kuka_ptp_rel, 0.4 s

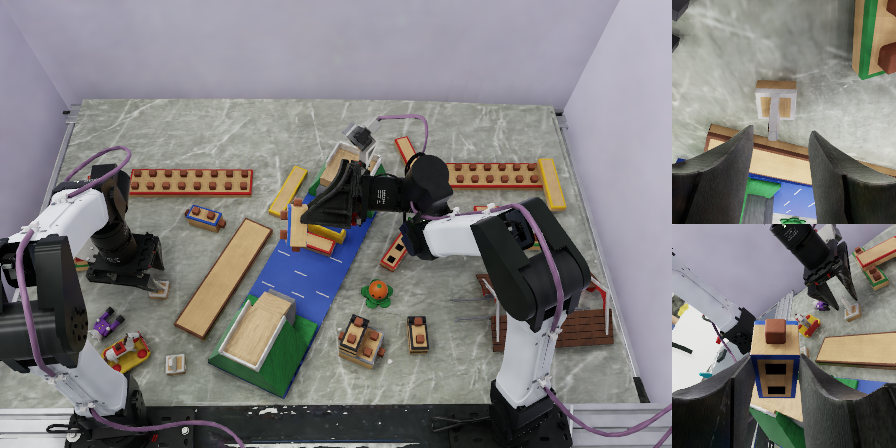R joints 26 109 52 71 -65 59, 294 23 224, -2 99 11, 70 9 -71, 31. L joints 5 94 57 -56 -3 -79, 266 307 49, 0 4 -100, 100 -10 -1, 40. Camera -189 9 974, 52 -4 -85, -2 -100 3

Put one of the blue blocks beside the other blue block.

R: PTP_REL {A1 -0.03, A2 -0.13, A3 0.10, A4 -0.25, A5 0.13, A6 -0.18}
R: GRIP(0.0)
L: PTP_REL {A1 -0.09, A2 -0.90, A3 2.04, A4 -2.97, A5 0.00, A6 -0.11}
L: GRIP(40.7)
